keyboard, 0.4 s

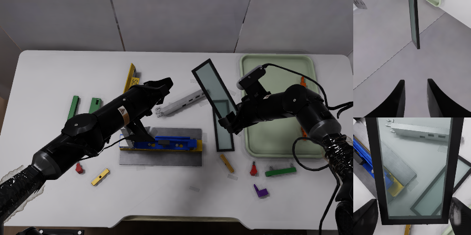R 154 743 308, -49 84 23, 71 23 67, 70. L -23 618 330, 64 35 68, -62 76 19, 21. Camera 929, 1 93 37, 100 -1 0

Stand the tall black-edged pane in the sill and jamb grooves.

R> d1 w1 x41 L> d19 r9 w15 i2 e8 l6 x1
